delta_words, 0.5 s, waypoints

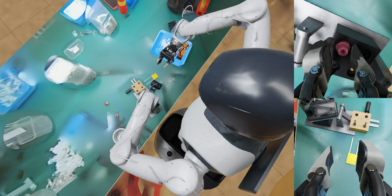R 94 938 401, -52 58 -63, -77 0 64, 35. L 45 1102 218, 12 97 20, 88 -1 -48, 23. Camera 1179, 1 98 20, 100 -1 0

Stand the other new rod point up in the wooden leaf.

R close 1 L left 13 up 35 near 33 tipnear 3 cw 6 tipleft 2 open 1
